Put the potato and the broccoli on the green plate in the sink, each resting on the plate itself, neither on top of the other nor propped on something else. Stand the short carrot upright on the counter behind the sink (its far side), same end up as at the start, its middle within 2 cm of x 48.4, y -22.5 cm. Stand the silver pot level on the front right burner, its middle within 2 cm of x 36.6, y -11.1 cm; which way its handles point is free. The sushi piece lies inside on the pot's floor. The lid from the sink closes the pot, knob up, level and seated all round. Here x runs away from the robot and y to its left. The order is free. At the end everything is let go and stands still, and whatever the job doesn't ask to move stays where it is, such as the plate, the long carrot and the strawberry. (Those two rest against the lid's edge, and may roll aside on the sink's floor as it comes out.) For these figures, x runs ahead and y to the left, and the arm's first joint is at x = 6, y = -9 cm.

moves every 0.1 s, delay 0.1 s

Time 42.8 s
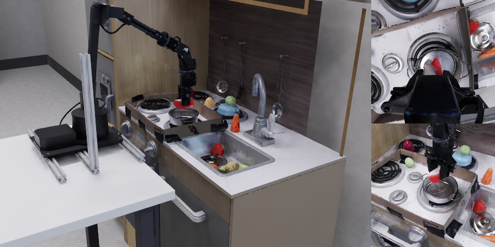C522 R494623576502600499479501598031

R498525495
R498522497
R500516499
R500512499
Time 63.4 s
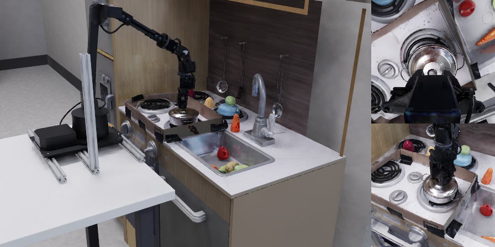C522 R492619575498600499501501600033

R484472515
R486479517
R490485514
R493489511
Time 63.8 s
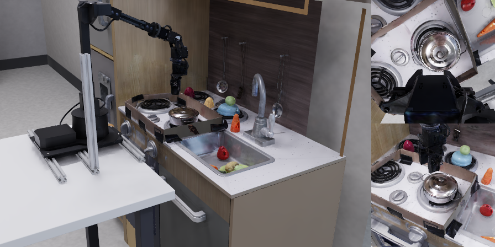C522 R486611580499600499501501600033

R497493506
R500495502
R501496501
R501496501
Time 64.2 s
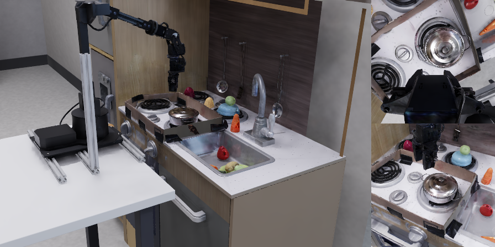C522 R485610581499600499500501600033

R501496501
R501497501
R501497501
hold
hold
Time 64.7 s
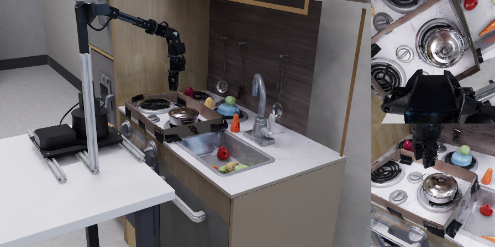C522 R485609581500600499500501600033

hold
hold
hold
hold
